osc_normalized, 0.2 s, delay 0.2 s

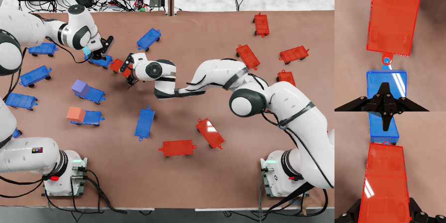R 509 239 39, 45 45 -77, 84 -50 19, 76. L 597 399 58, 0 -1 -100, -92 39 -1, 0. Camera -93 17 1041, 34 1 -94, 0 -100 -1

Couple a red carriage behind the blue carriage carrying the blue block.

[-0.001, 0.000, -0.013, 0.000, 0.000, 0.000, 0.19, 0.000, 0.000, 0.000, 0.000, 0.000, 0.000, 0.99]
